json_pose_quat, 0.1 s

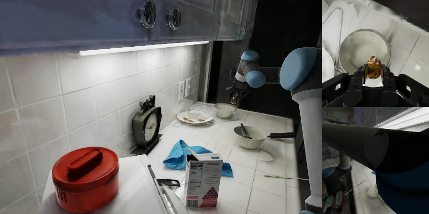R 761 321 136, 41 11 -91, 26 -97 0, 26. Camera -467 455 500, 91 23 -34, 25 -97 2
{"arm": {"position": [0.761, 0.321, 0.136], "rotation": [0.029, -0.968, -0.127, -0.214], "gripper": 0.026}}

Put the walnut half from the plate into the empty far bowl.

{"arm": {"position": [0.781, 0.350, 0.111], "rotation": [0.023, -0.977, -0.146, -0.156]}}
